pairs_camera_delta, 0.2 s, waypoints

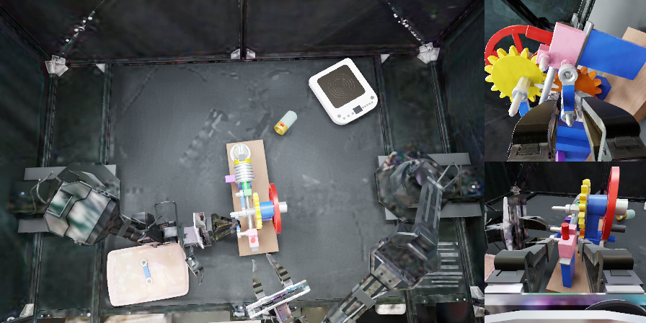R 47 239 868, -39 -82 42, 92 -36 14, 29. L -20 168 945, 99 -13 3, 5 54 84, 11. Camera 1053, 0 -23 -97

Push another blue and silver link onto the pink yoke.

R: position x=+0 y=-1 z=+0 rotation rx=-0.4 ry=+0.5 rz=-0.2 grip=+1 | L: position x=+12 y=-2 z=+0 rotation rx=-0.6 ry=+0.2 rz=+0.5 grip=-11
